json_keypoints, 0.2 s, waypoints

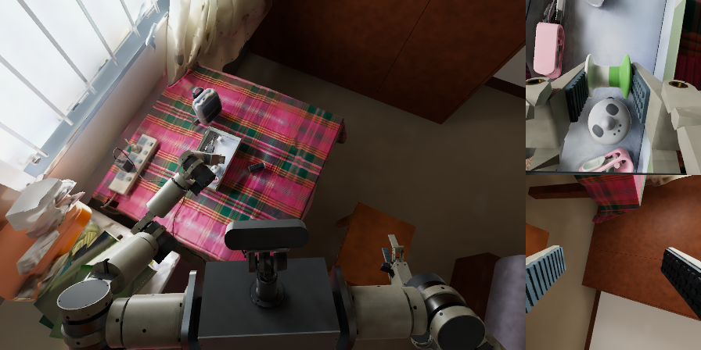R 212 -448 96, 92 0 -39, 39 1 92, 76. L 585 173 39, 39 -21 -90, -27 -96 10, 31. Camera 44 17 1248, 36 -2 -93, -4 -100 1
{"right": {"points": [100.9, -447.2, 142.2, 193.1, -448.1, 51.8, 230.0, -447.3, 140.0]}, "left": {"points": [537.5, 197.8, 146.5, 578.0, 148.4, 41.7, 591.7, 197.3, 36.4]}}

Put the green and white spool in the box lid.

{"left": {"points": [537.6, 197.7, 143.5, 582.1, 163.3, 37.1, 587.5, 182.4, 35.0]}}
